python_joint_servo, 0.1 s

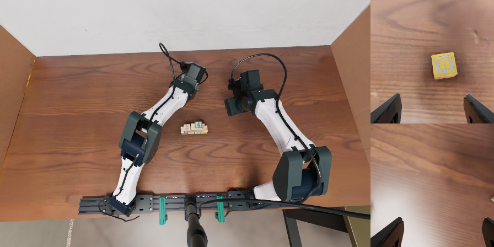R joints 6 97 70 -42 -4 -9, 378 -201 114, 35 10 -93, 27 -96 -1, 65. L joints -32 132 105 -27 -20 -26, 519 -6 80, 65 1 -76, 1 -100 -1, 54. Camera 44 15 864, 33 -1 -94, -4 -100 -1
right.servo_j([0.106, 1.698, 1.221, -0.741, -0.076, -0.155])
right.gripper.move(0.065)
left.servo_j([-0.556, 2.312, 1.826, -0.468, -0.355, -0.454])
left.gripper.move(0.054)

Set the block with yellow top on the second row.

right.servo_j([0.005, 1.760, 1.193, -0.676, 0.067, 0.234])
right.gripper.move(0.066)
left.servo_j([-0.587, 2.444, 2.035, -0.523, -0.472, -0.581])
